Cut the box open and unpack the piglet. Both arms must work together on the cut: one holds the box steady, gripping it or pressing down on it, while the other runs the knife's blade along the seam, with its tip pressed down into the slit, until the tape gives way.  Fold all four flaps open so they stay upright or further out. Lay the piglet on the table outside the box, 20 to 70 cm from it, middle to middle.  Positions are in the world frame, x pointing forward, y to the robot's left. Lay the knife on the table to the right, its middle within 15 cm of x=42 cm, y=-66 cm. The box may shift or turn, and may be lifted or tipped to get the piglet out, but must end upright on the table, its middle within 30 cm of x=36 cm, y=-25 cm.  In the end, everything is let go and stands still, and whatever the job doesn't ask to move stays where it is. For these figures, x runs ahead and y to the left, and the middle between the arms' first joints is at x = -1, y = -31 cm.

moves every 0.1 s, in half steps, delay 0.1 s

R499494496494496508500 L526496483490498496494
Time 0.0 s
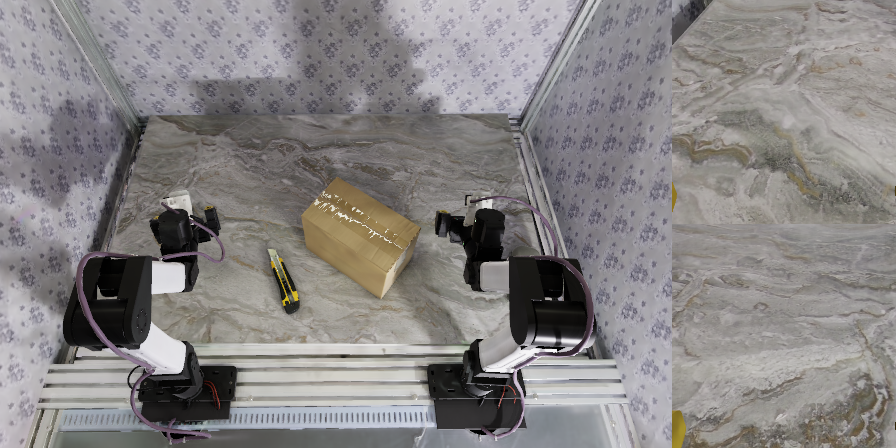C560 R581725387506547588600498494093 L410724387477544587597504524093

R494488491487490515500 L550494468477496491494
R493482490484488521500 L561488460473492490500
R487464496486484525500 L560476455472486488495
R480464494483482528500 L553482451466480488495
R478474488480482528500 L545492445465480490500
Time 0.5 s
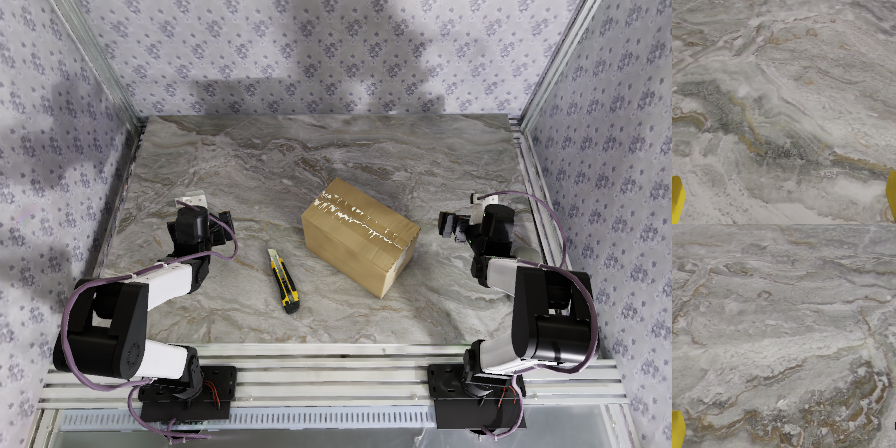C560 R581724385499554584600506497093 L423722383482555581598501521084

R478478483477480531500 L545494440462478490494
R478478480477480531500 L545494434461478491494
R478476480480480531500 L543488438465478492500
R473470481480480531500 L543484435465478492494
R472468480480478531500 L543486433463478494494
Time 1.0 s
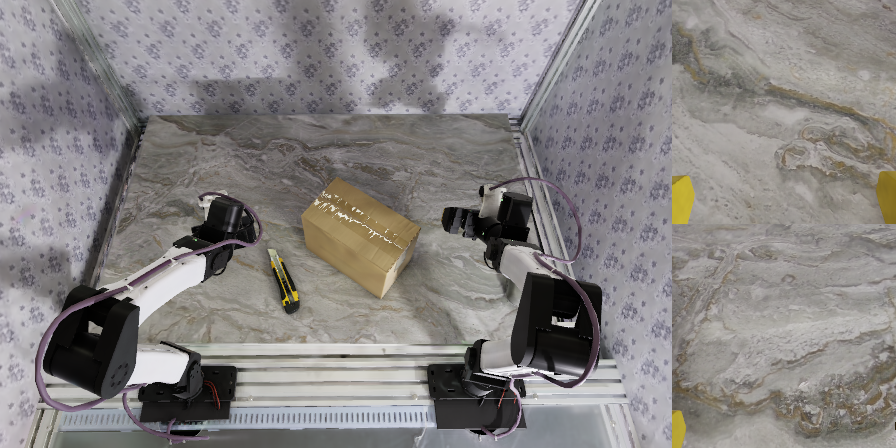C560 R580721383483563576598522503093 L438721374485573567597498524076

R473468481481478529500 L540488435463478494500
R475470480481478529500 L542494434462478495494
R473476476477476531500 L543498430458480497494
R473480476476478529500 L543496433459482495500
R473482473474476531500 L549494430458484494495
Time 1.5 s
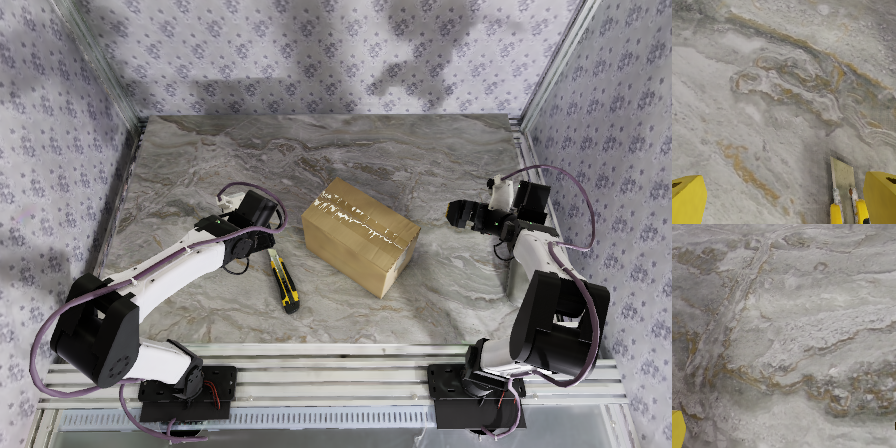C560 R579715382467566567592537508093 L451718366486585551595497531066

R471482470476476532500 L552494427456484492495
R472482469476478532500 L550494428458484494500
R472482469477478531500 L548494428458486494494
R472482471478478529500 L539494431462486495494
R473482473480480528500 L533494437463488497500
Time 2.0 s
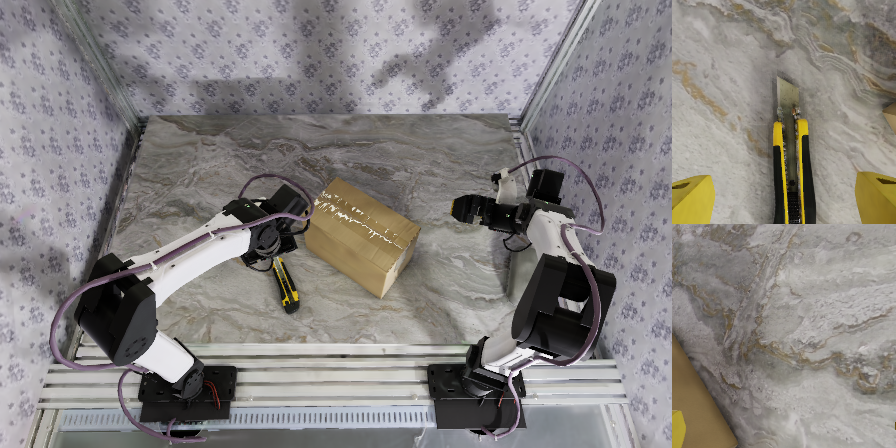C560 R578712379452568555585551511093 L465716357492594532593495537058

R475482474483484525500 L526494444467488498500
R476482476486486522500 L518494452473490501500
R478478474483484528500 L502494462479492504500
R479474476480482531500 L493496470483494505500
R478472474478482532500 L488496476487496507500
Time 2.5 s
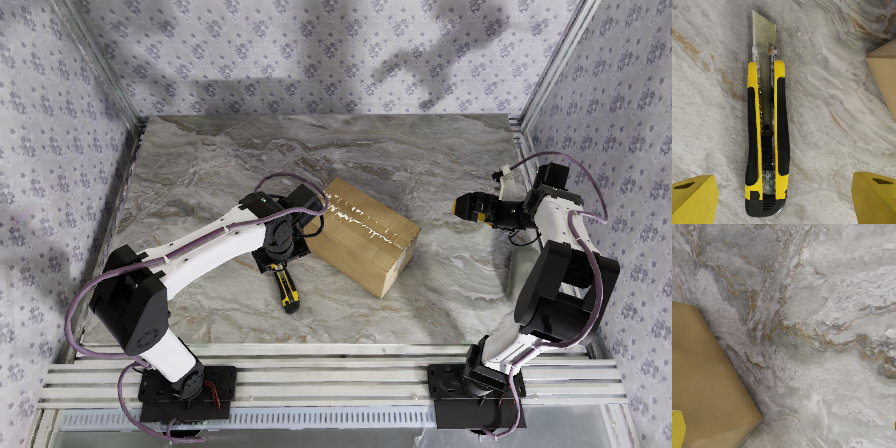C560 R577710378442568545579560513093 L472716352496598520591496541056

R476476473483486528500 L488496481490498507500
R472476469483486528500 L487494484491498506500
R475472469481486529500 L487494484493498507500
R478470474480486531500 L489496486493498507500
R478470474480488531500 L490498487494498506500
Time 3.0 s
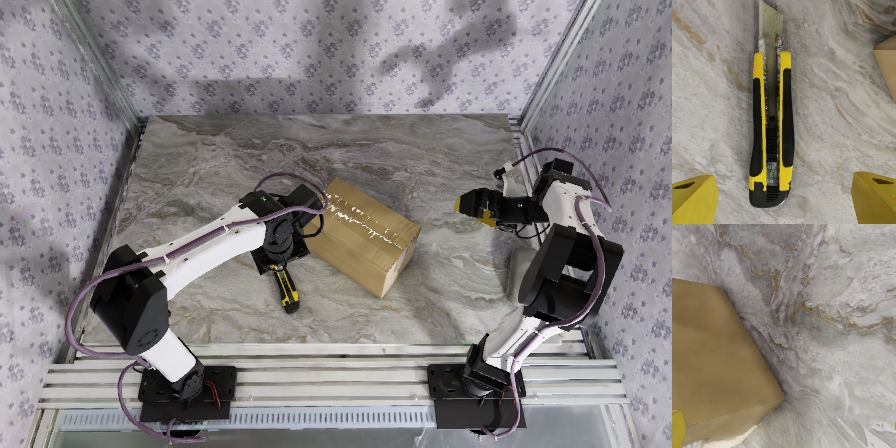C560 R576708376432565535572568513093 L471715350495598518591497542056

R478474474484490527500 L493500490496500504500
R479478476488494522500 L496500496
R480478480490496518500 L499500499
R485480484491498517500
R486482489493500515500
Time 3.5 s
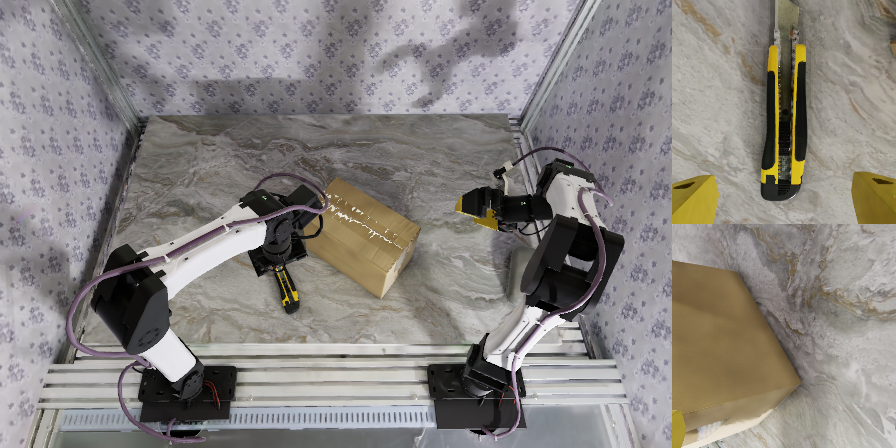C560 R575707374427562528567573513093 L470715349492599515590501543056

R486482489493500515500
R487486490493500513500
R492490491493500510500
R493494493496500507500
R497498494
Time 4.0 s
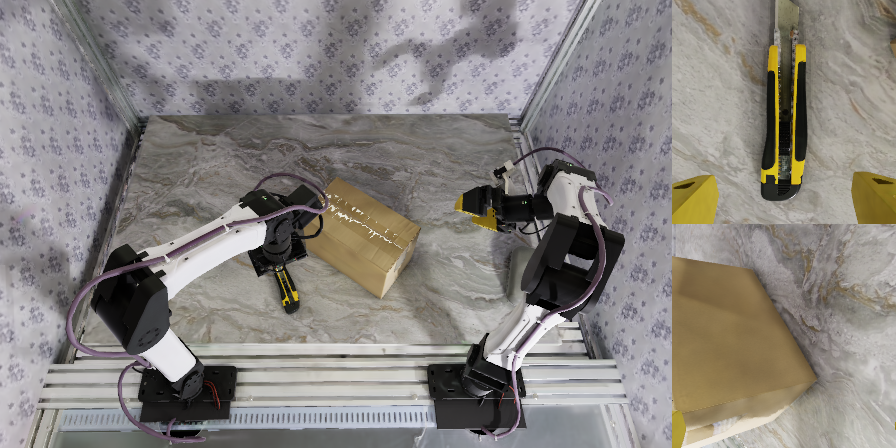C560 R573705373423558527563577511093 L470715349492599515590501543056

hold
hold
hold
hold
R476514512486502497500 L507522487513506504500
R452526525473506495500 L512544472524510507500
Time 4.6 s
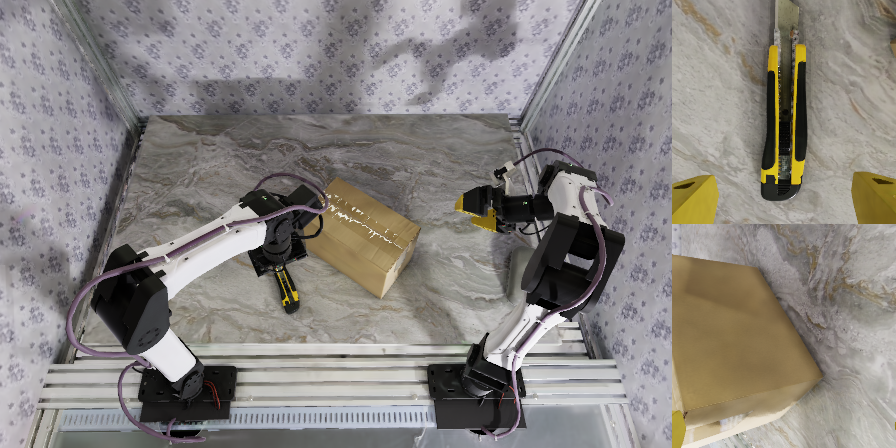C560 R573705373422557526561578510093 L471715349492599515591501542056

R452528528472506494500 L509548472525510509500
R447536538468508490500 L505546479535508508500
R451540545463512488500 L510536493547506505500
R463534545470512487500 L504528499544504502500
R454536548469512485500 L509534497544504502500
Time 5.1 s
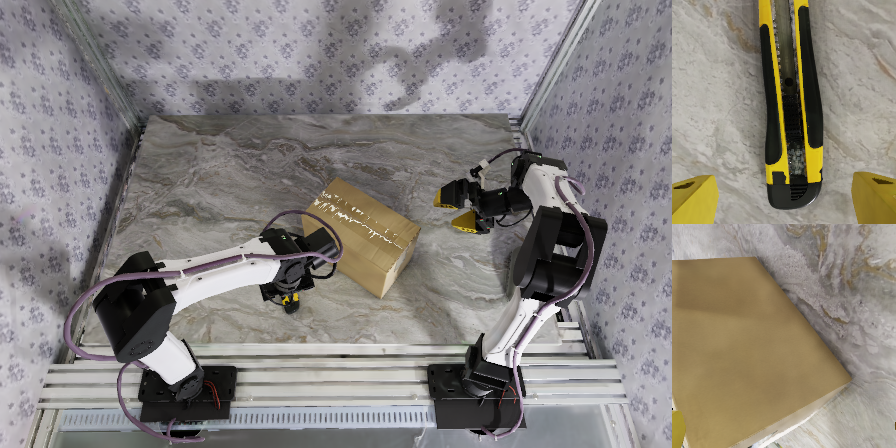C560 R561709376422561514560579493093 L473727339486596525595506530056

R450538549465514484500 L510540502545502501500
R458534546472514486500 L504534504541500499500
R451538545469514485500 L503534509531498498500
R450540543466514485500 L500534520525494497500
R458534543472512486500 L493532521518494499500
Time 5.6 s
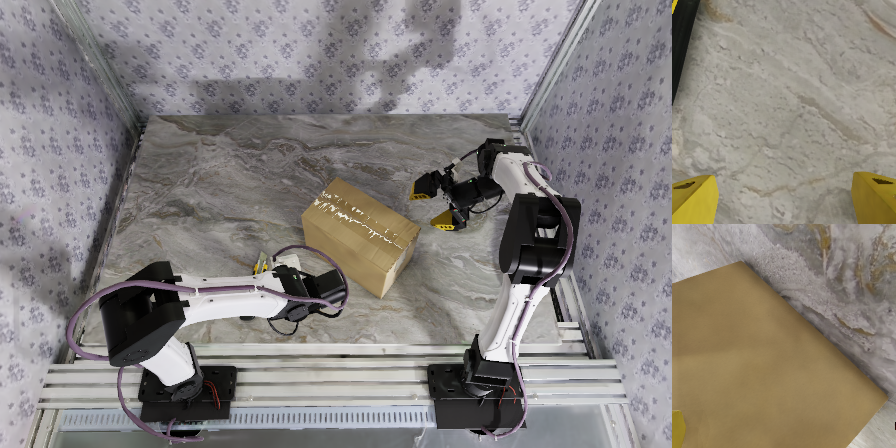C560 R550714382424565503562573473093 L476734334487590541597503525056

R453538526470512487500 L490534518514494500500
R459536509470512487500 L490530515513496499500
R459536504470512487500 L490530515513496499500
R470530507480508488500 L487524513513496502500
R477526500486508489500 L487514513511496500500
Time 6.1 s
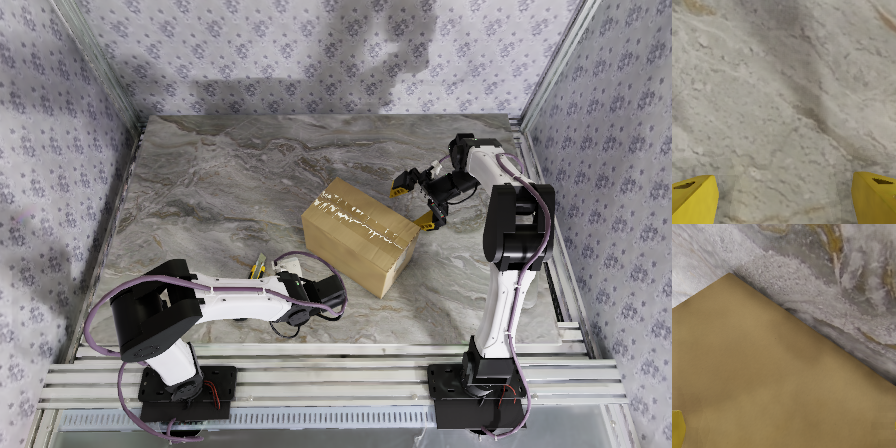C560 R539720384426567492563564456093 L476740336487589544597501526056

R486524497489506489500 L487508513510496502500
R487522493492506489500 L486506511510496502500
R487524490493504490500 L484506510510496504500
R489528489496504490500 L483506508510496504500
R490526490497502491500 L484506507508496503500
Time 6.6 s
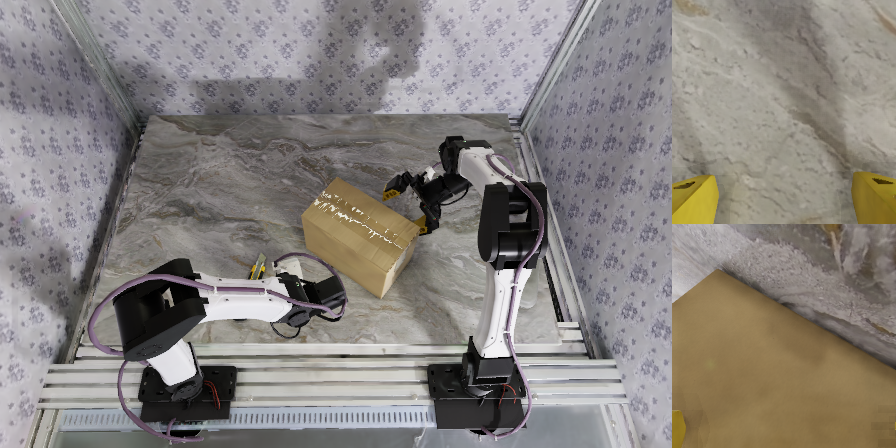C560 R537722382427567489563560450093 L476741336488588545596500526056

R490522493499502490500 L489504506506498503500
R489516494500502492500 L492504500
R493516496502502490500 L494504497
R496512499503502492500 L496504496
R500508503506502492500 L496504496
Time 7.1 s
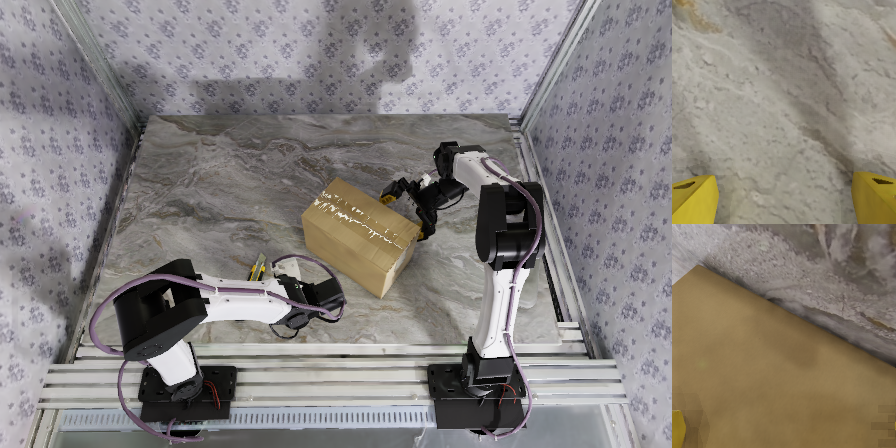C560 R535724380427567486563557447093 L475741338486586549596500527056

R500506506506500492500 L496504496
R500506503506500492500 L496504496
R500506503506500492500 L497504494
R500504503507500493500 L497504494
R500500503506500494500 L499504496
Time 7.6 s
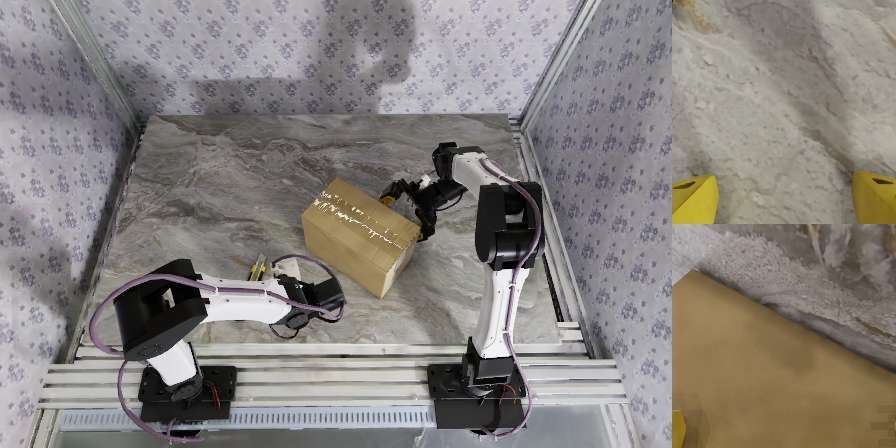C560 R535726380428568486564556447093 L475741338486586549596500528056

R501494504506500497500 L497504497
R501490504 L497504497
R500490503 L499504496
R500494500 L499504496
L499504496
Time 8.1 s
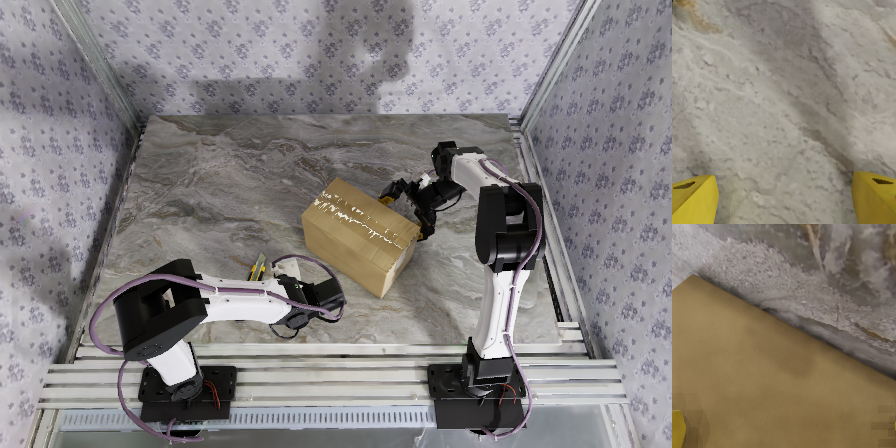C560 R535725381430570488565557449093 L475741338486586549596500528056

L499504496
L499504496
L487476493497508500500
L477446491497518500500
L476438490497520500500
R490500487 L468436493499532499500
R481500474 L451450492499542501500
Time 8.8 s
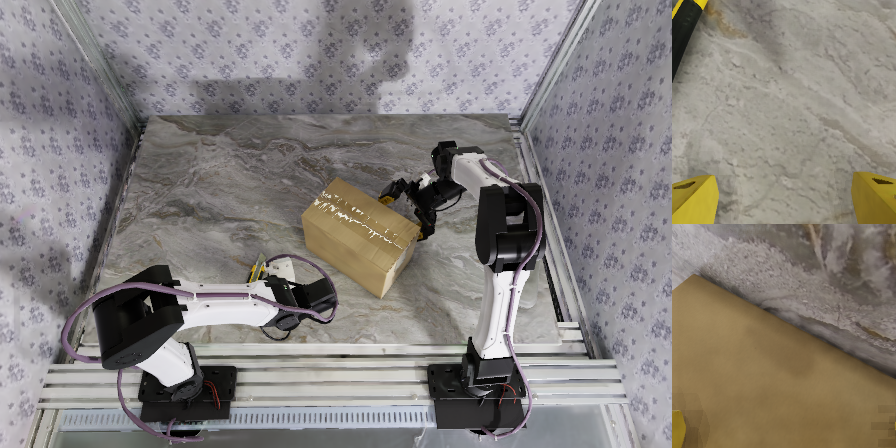C560 R535725380430570488565556449093 L472736336490586549598499522056

R469500466500504500500 L429468488497550506500
R464496468501506501500 L435472488499556501500
R458494474504510501500 L442476489500560500500
R456496475504514501500 L448478489501564499500
R449498471503516503500 L459492492501562499500
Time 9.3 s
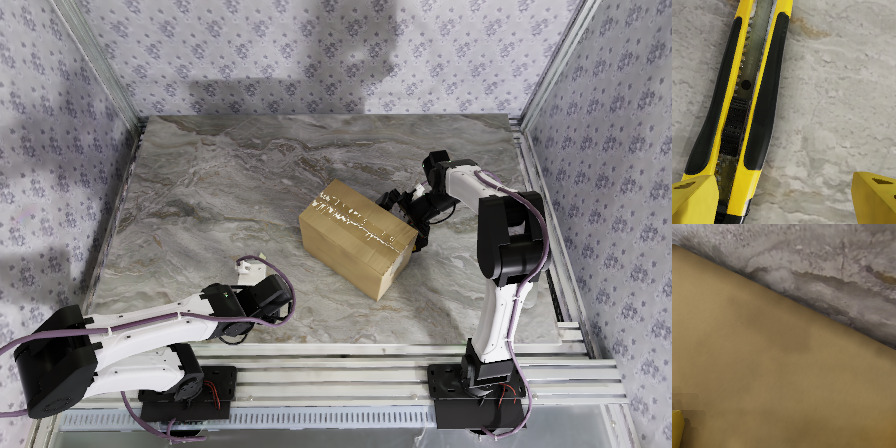C560 R529725372430570489564555447093 L455733333501587549600500498056

R447498471501518501500 L466506491503558500500
R449498477504518501500 L486522491501546501500
R454498481504518501500 L507526496501536499500
R469500497504514501500 L527506507506526494500
R475500503504512501500 L534500520509518489500
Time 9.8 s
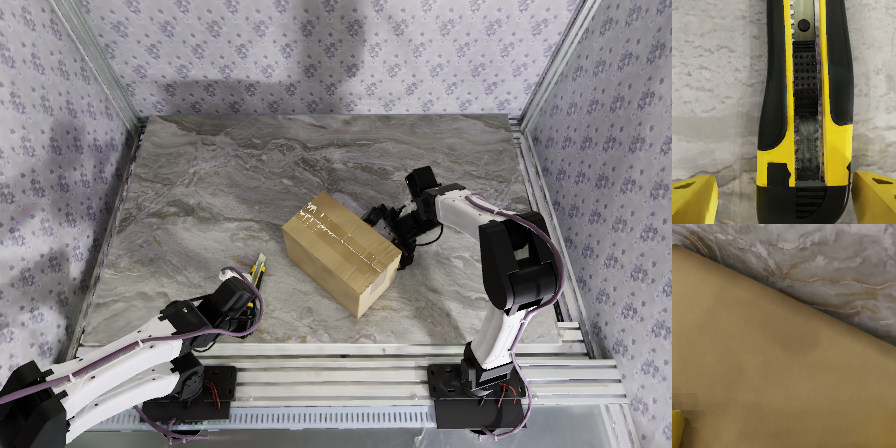C560 R520725362429570493560555442093 L445740329508589544597504476056

R479500507504510501500 L534500526511512486500
R483502503503508500500 L529502522510508487500
R491494511504506501500 L522502514507508490500
R501490518504504501500 L515500507503506494500
R500500500500500500500 L500500500500500500500
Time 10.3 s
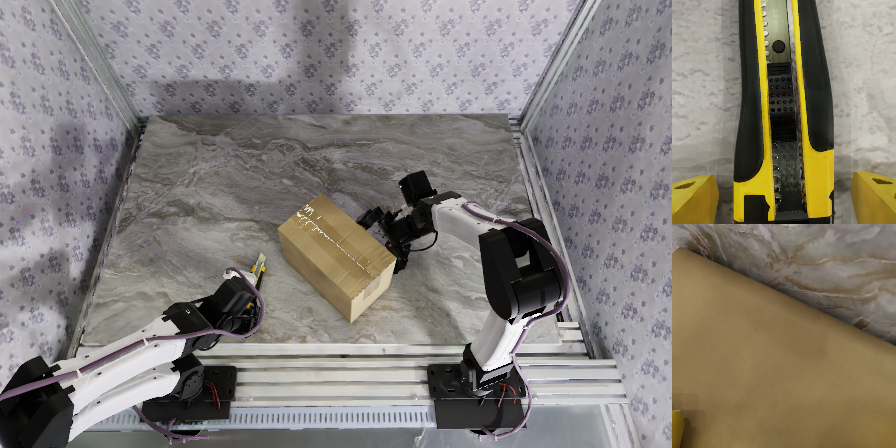C560 R517725361429570496558555439093 L447741331512587547596501473056

L500500500
hold
hold
hold
L499498499
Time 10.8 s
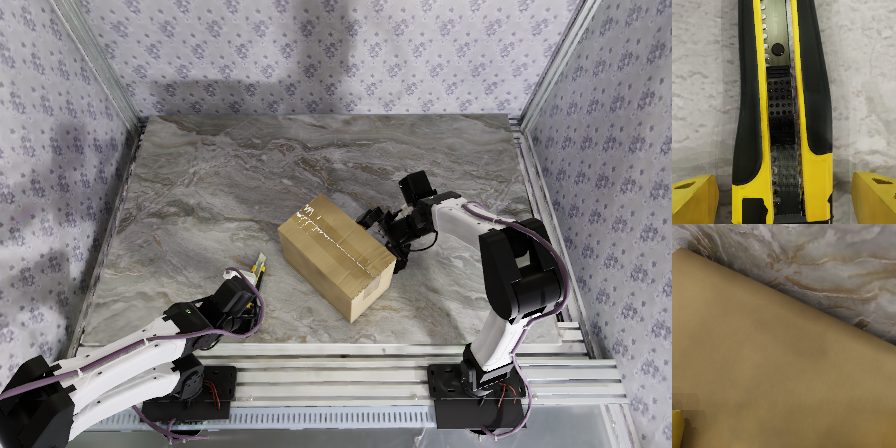C560 R517725361429570496557555439093 L448741331513587547596501473056

L499498499499502501460
L499498499499502501460
L499498499500502503462
L499496499501502501461
L499498499501502501461
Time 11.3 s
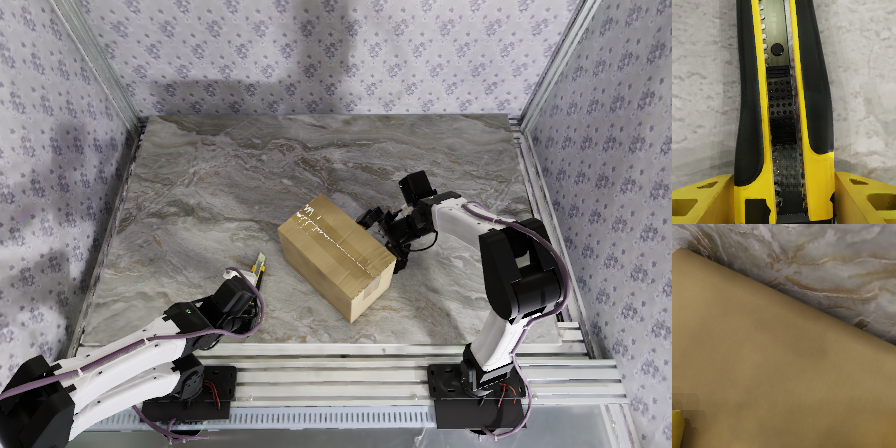C560 R517725361429570496557555439093 L448741331513587547596500473039

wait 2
L500468500500498497490
L501440501500498492490
L506420503499496487490
R520478520501502501500 L521404513503494469490
R539454540504502504500 L536396523506492452490
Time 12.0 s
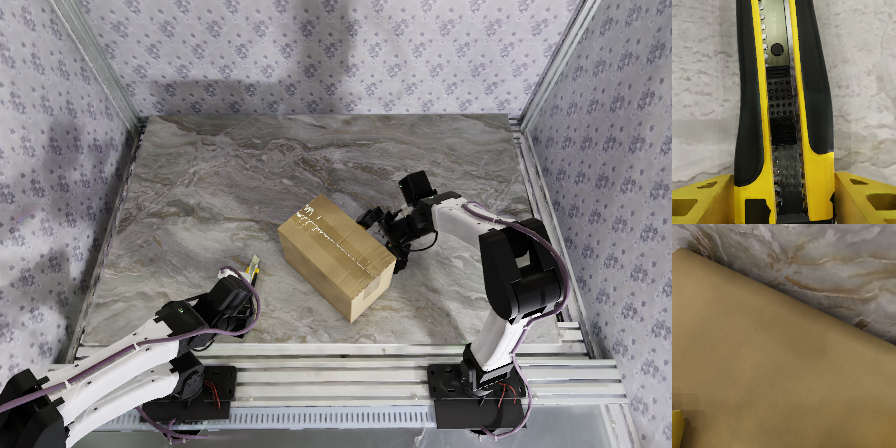C560 R517725361429570496557555439093 L445737329511589544597501475039

R538422544514508514500 L544394525508490442490
R529400539524512527500 L551390523508492436490
R510396513528512534494 L561384525511494434490
R500394506528512540494 L565378529511492431490
R496400513529514541493 L572370533514492428490
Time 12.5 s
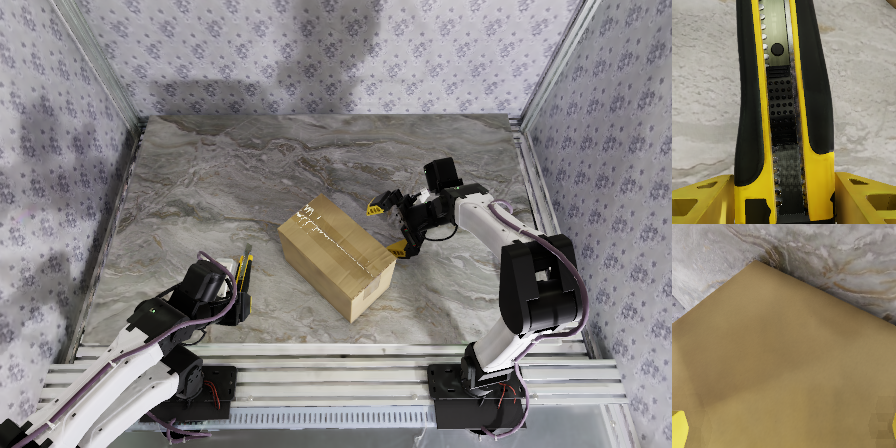C560 R524711366423563510547566441090 L447724331528585545596476486039

R494400523531516543500 L577364539515490427490
R491398525533518543495 L586356545516490425490
R490420524528512534500 L573374543519492439490
R487416527531512534500 L580362553523490438490
R490438527524508524500 L567380549525494448490
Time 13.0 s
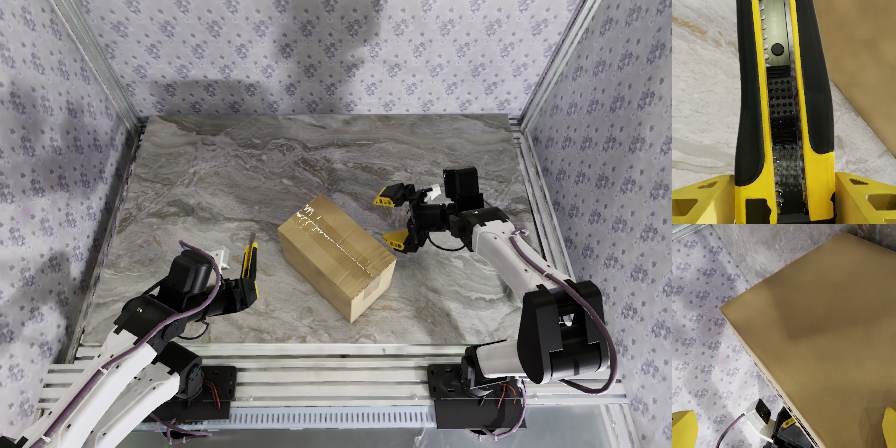C560 R524696366414544527526582448082 L454713332545576547587450497039

R480430522528512529500 L586360559526492441490
R483440520525508523500 L573370555528496448490
R486452517521506519500 L563378550527498456490
R480436520527510522500 L573360557530494448490
R483446520524508516494 L566370550530496454490
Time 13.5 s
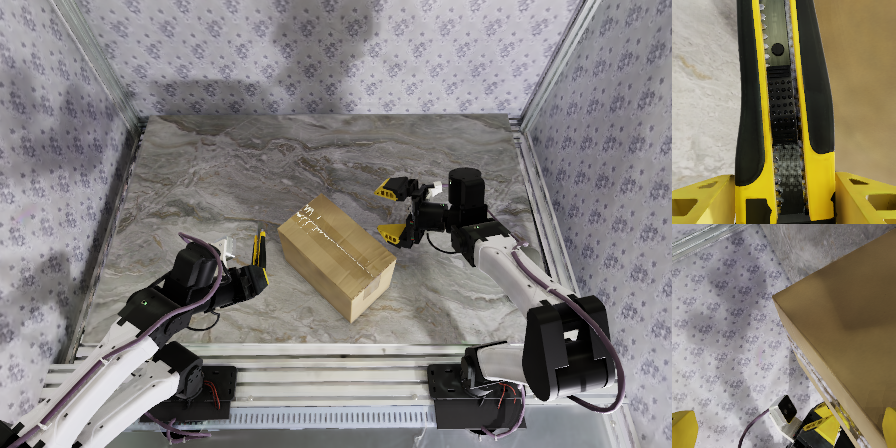C560 R522690368412531535512588453082 L461707336553570549579438503039

R487456515521506513494 L560376547532498458490
R483450520525510514500 L562368552532494455490
R472448517527514519500 L576356558530492451490
R474452514525512517500 L570358555532494452490
R486452520524510513500 L552372550532494458490
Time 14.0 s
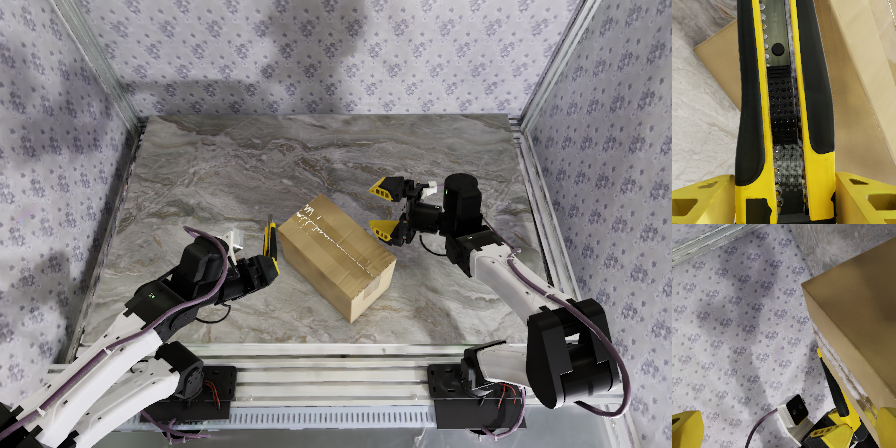C560 R518686367411522539504591458076 L469701339559564549571430505039

R486444522527514516500 L553368552530492457490
R486450520525512514500 L550370546530494459490
R467448512527514519500 L567354555532492452490
R479452515524514516500 L557362547532492455490
R469448514528516520500 L567350552532490449490
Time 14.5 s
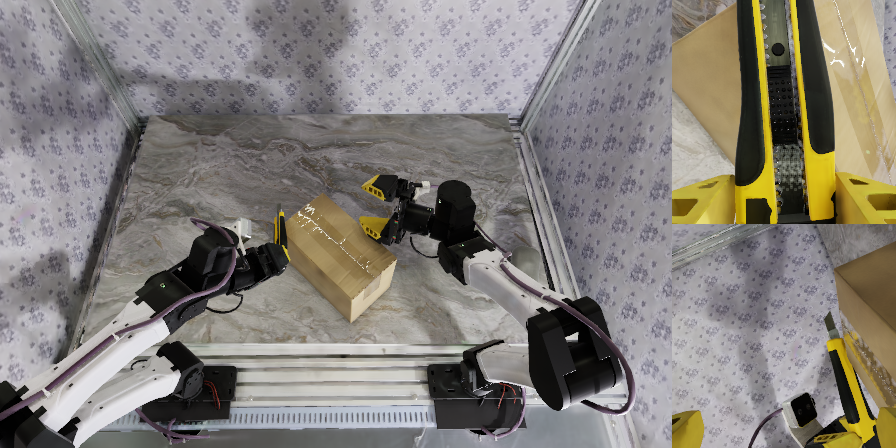C560 R513682367411514543497593464076 L475697343562559552565425508039

R481454518524516516500 L555360545532494455490
R488462520521512513500 L545368540532494458490
R483460520521514516500 L549360542532492455490
R486468520518514513500 L545366537530494459490
R483472517515512513500 L548366537530496459490
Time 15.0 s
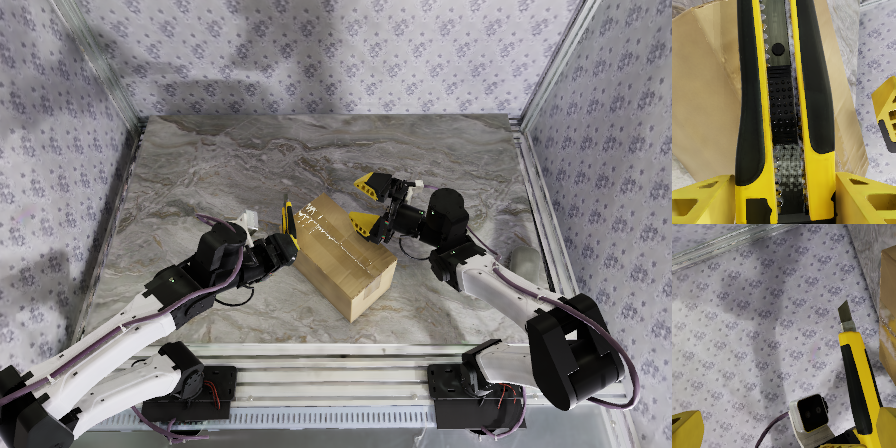C560 R508677366412505547490595471076 L480693346564553555559420509039

R481472518517514514494 L549360542530494457490
R486474520515512513494 L543366536529494458490
R480474514517512514500 L548362537529494455490
R481470515517514514500 L546360536529494455490
R487472515515512513500 L542364534529496458490
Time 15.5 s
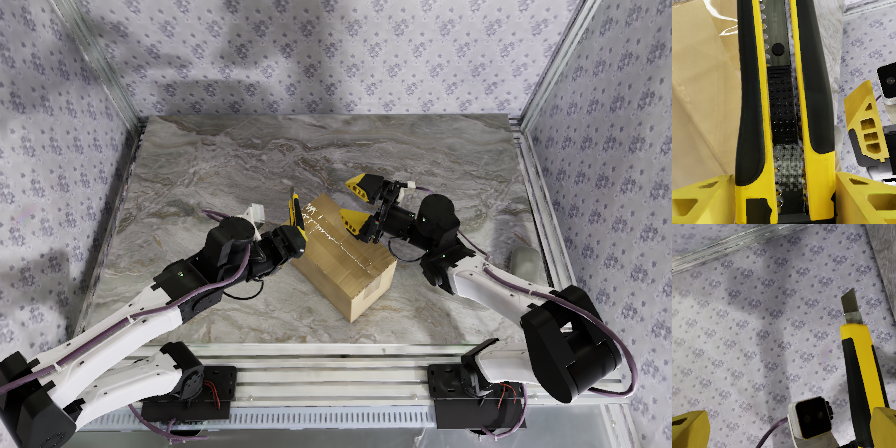C560 R504676366413499550485596476071 L485689349566549557553416511039

R488472517515512513500 L542364532530496459490
R491472517515512513500 L539364529530496459490
R487474513515510513500 L539366529530496459490
R487474513515510513500 L538366530529496458490
R490474513515510513500 L536368529529496458490
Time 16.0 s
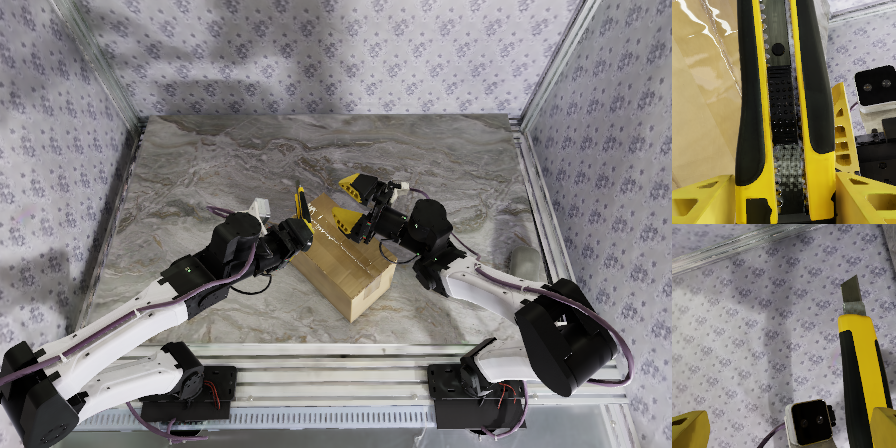C560 R501674366415495552481596479071 L488686350567545559549414511039

R491474514515510513500 L538366527527496459490
R490472513514510514500 L536366526529498461490
R493476513513510513500 L532368524529498461490
R497476511511508511500 L527374522529498464490
R501478513511508509500 L524380519527498465490
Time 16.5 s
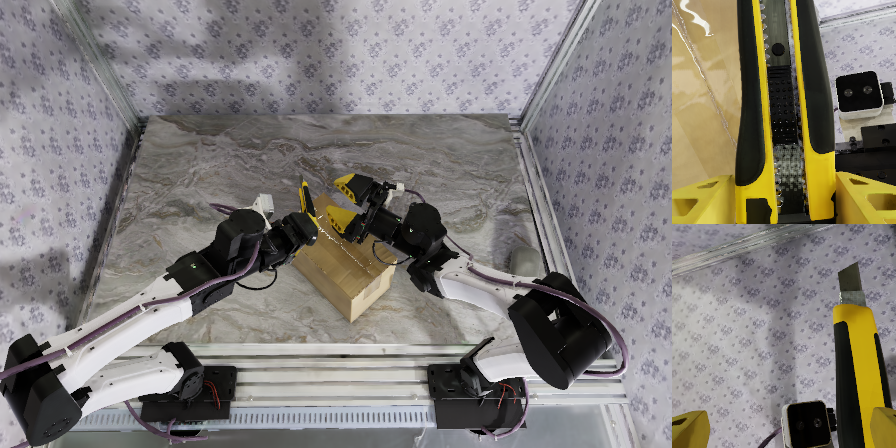C560 R499673366416491553478596482071 L490683352568542560545412512039

R501480513510506507500 L524382519529500466490
R503480511510506507500 L524382519529500466490
R503480511510506507500 L524382516529500466490
R501482510510506507500 L521392516526500469490
R501482507508504506500 L517414512522500473490
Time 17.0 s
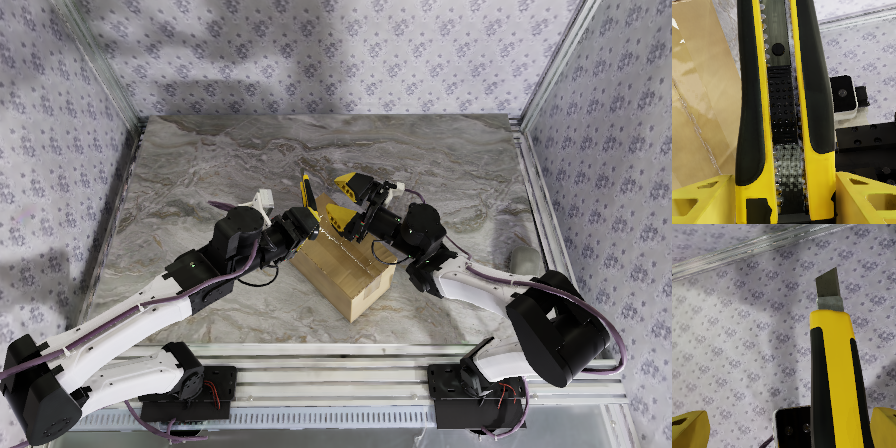C560 R499673367417489555477596484071 L492678353569536562540409508039

R500482503507502504500 L510440510516500482490
R500486500506500503500 L506460506511500486490
R499490499 L504472504509500492490
R497494500 L503480503507500493490
L501488501
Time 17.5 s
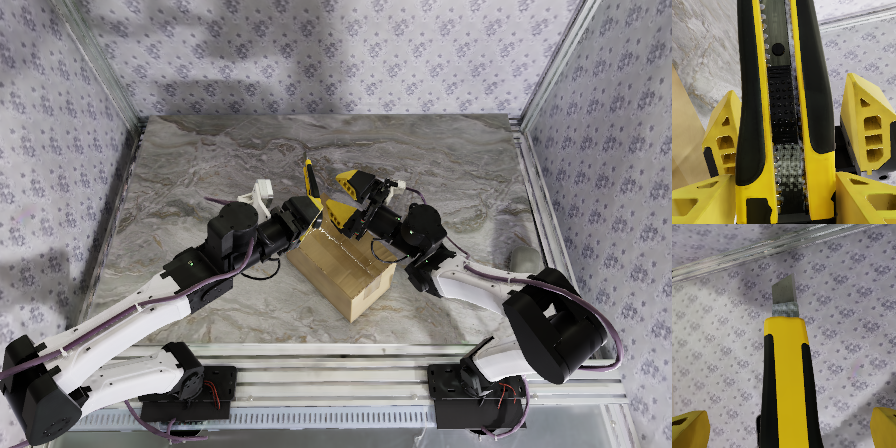C560 R499671367418485556474596487071 L493670355572526564533405502039

L500494500
hold
L499504499
L499504499
L499504499
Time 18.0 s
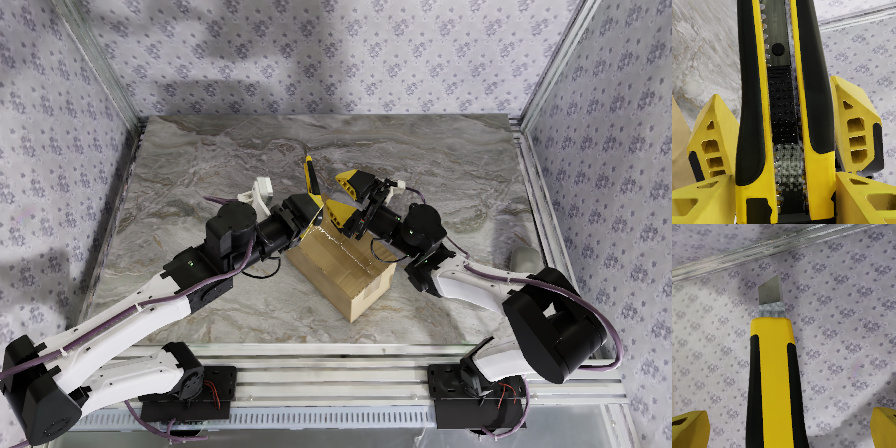C560 R499671368418485556474596487071 L494668355572524565531405500039

L499504499
L499504499
L499504499
L499504499
L499504499
R480494505503502500500 L499504499
R466486511 L499504499
R464484512504504501500
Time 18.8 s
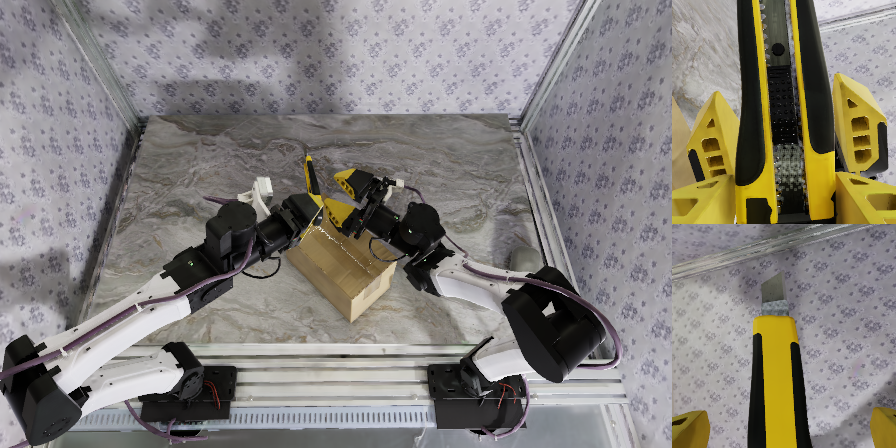C560 R497670368418485555474596488071 L494668355572524565531405500039

R473484515504506501500 L499504499
R480490517503508500500
R483492517503508500500 L499504499
R484494515503508500500 L499506499
R491498511501508499500 L500506500
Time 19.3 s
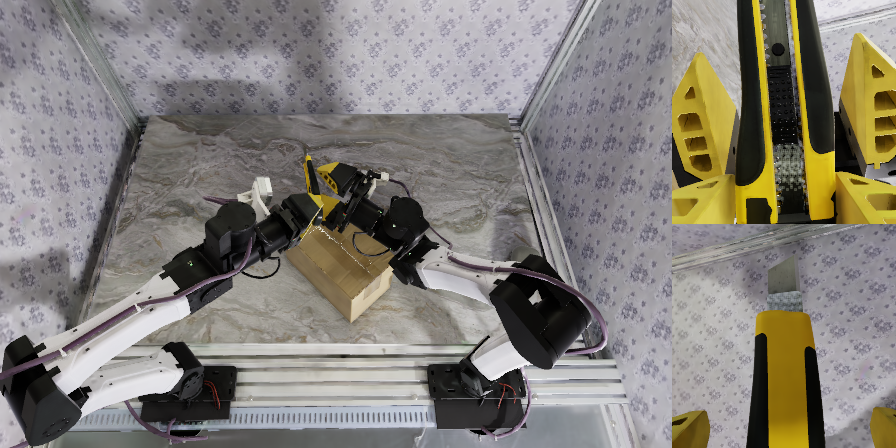C560 R490666369418482554473596492071 L493668355572523565531405500039

R493500513500506500500 L500506500
R493498513 L500506500
R490500513 L500506500
R489500511 L500506500
R491502508 L500506500
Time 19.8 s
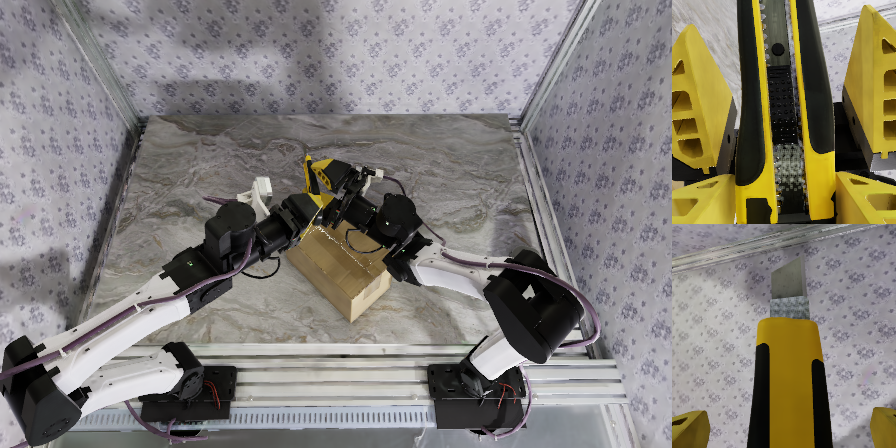C560 R487665371419481555473596493071 L493668355572523565531405500039

R497504508 L500506500
R500508508 L500506500
R501508507 L500506500
R501508507 L500506500
R501506504497504497460 L500506500
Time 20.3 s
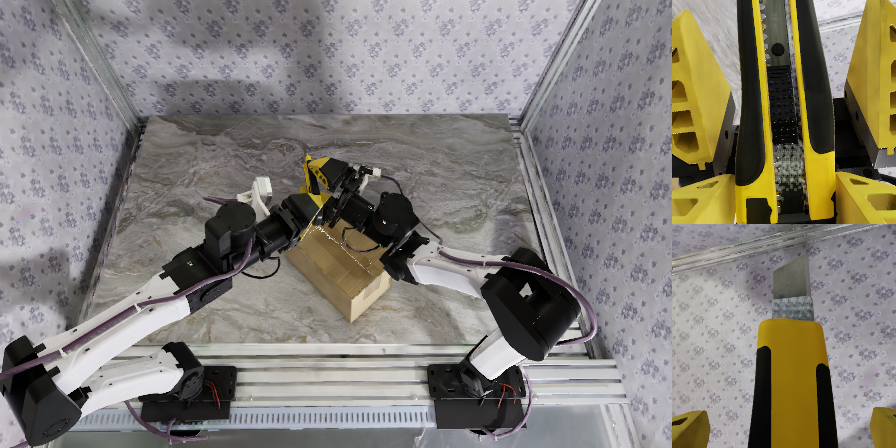C560 R486665371419480555473596494071 L493668355572523565531405500039

R501506504497502497460 L500506500
R500506503497502497460 L500506500
R500504500499500499465 L500506500
R500504500499500499466 L500506500
R500504500499500499466 L500506500
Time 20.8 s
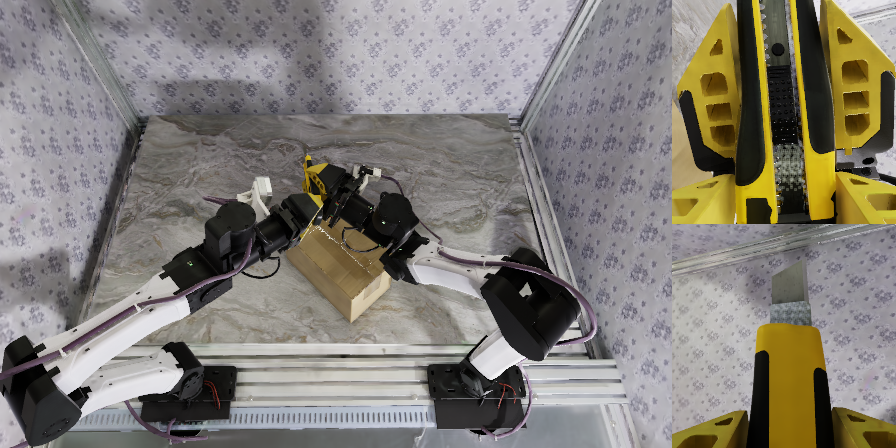C560 R487665371420481556473596494035 L493668355572523565530405500039

R500504500 L500506500
R500504500 L500506500
R500504500 L500504500
R500504500 L500506500
R500504500 L500504500
R500504500 L500504500
L500504500
L501504499
L501504499
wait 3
L500502500499500501517
L500502500500500503517
L500502500500500503516
R501488499
R503478497507500507490
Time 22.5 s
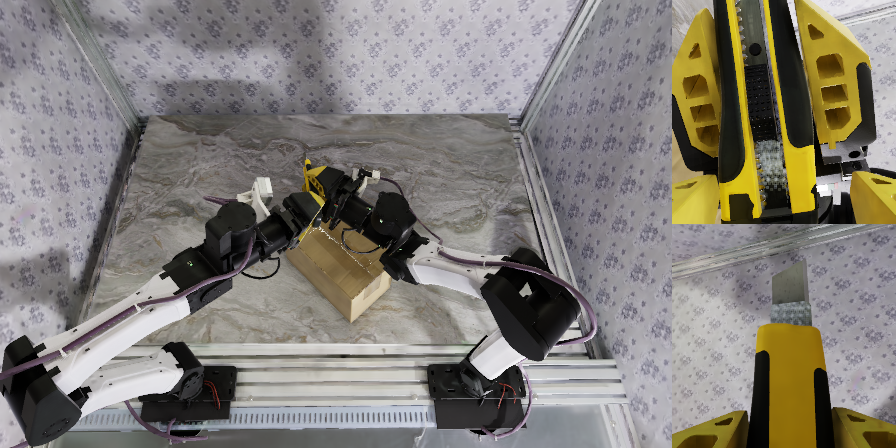C560 R486668372419486557477597490035 L493669355572524565532405499055

R503478497507500507490
R503478497507500507490
R503478497507500507490
R503480497506500506490 L500496500
R503484497504500504490 L500496500
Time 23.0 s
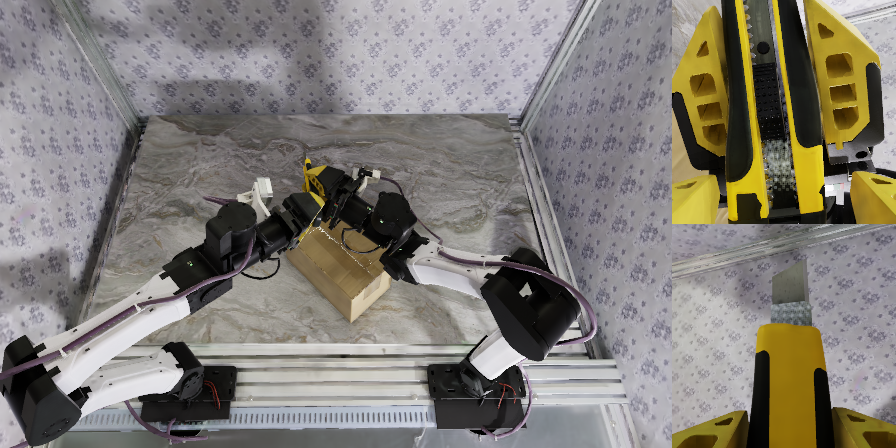C560 R486667372419485557475597491035 L493669355572525565533405500055

R501490499 L479494481501502501500
R501494499 L455490463507504507500
R501496499 L451488458508504509500
R504502499492492491490 L461502466517512520492
R507510499480484483490 L478528480519516534492
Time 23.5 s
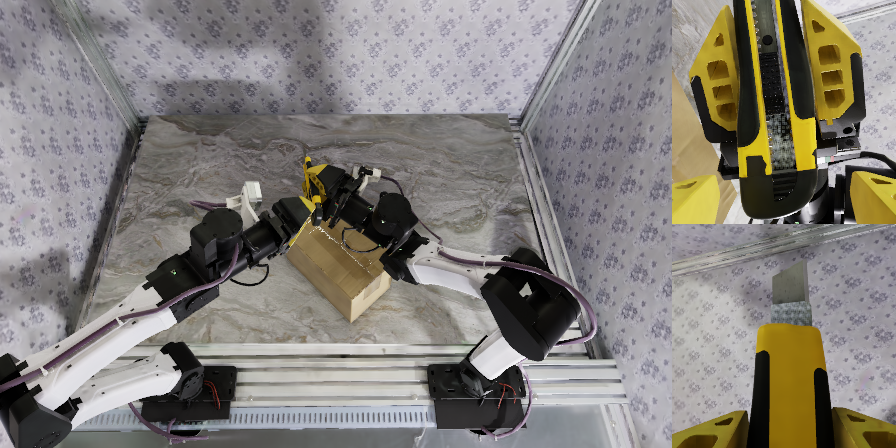C560 R486666372419483557474596493035 L488664349573522565533406495052

R509514497472474474490 L489552491522520546489
R510514493466470471490 L493554493526524550493
R506524486462464467490 L494552494529526550491
R503540477457462464490 L499552496530526551494
R502550473454460461490 L499552496530528551491
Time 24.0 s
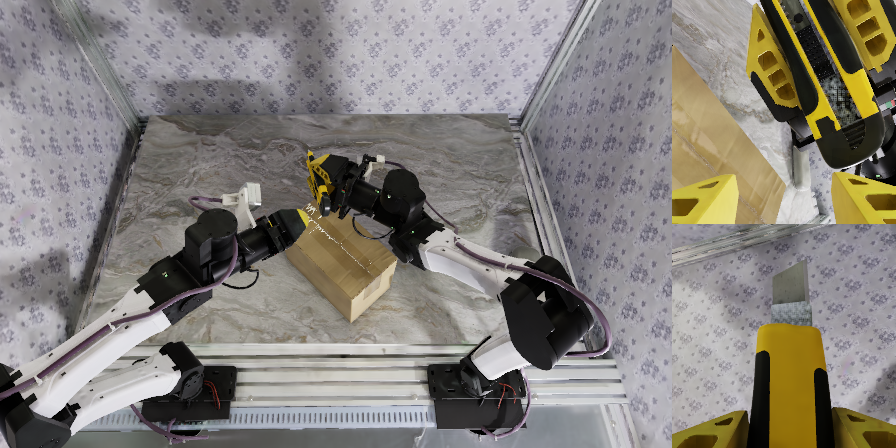C560 R488664374413497549486597481035 L486670349572531563553418480037

R505554468454460461490 L500552497530528551494
R505552465454460461490 L497548497532528550491
R505554462452460460490 L497546497532528550493
R503564460450462460490 L496544499532528547490
R503576460447462457490 L496544501531526548494
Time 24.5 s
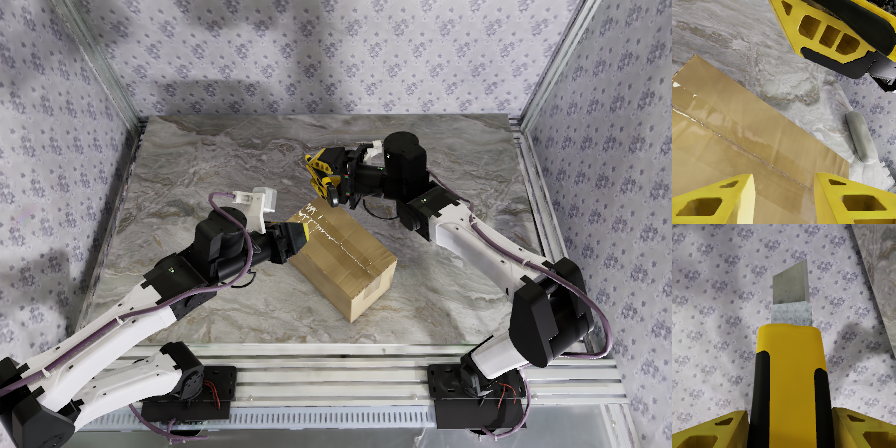C560 R489664373407520531508593464035 L486677349570540560569441459023

R506582455444462457490 L496546501531526548491
R509578452444462457490 L496548501532526550494
R512572446443462458490 L496546501533526548492
R515566441441462460490 L496548504533524548495
R516564437441464460490 L497558508532522550500
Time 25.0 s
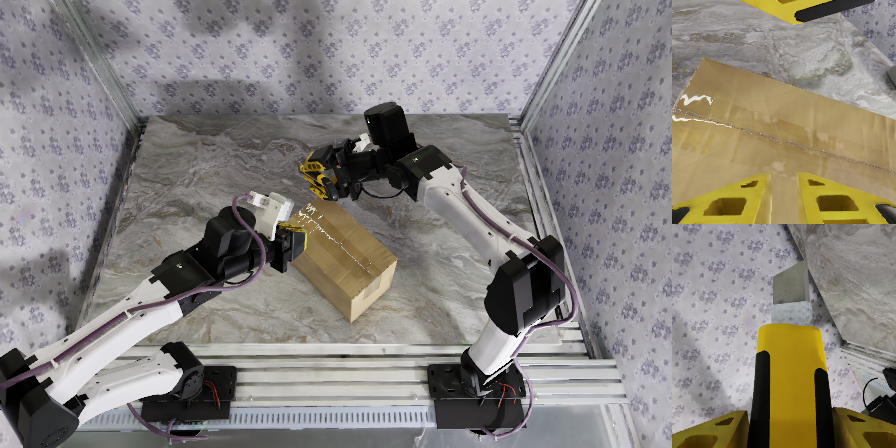C560 R487669372411544509535581452035 L486683350566548558574470440008

R519562431440464461490 L500566511533522551500
R522554434448472470490 L504568516524516538494
R525544437454480478490 L507558518518510524494
R525534439461488485490 L511538520515506510500
R519522451466492491490 L514520520516504502500
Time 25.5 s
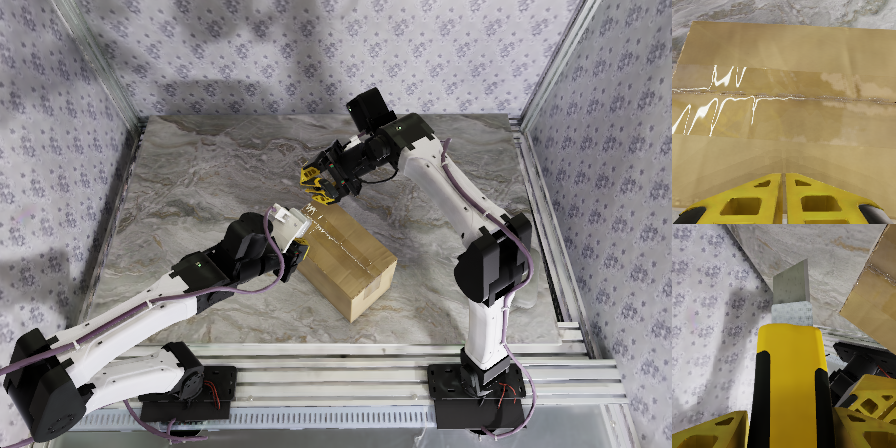C560 R487675370420559490554566448035 L486696351559558556571495430000

R513516459470494495490 L515510519514504497500
R512514463472494497490 L514504517513502496500
R509514466475496497490 L511506514510502496500
R509514472477496497490 L507510510509502497500
R507512479482498496490 L504514507507502496500
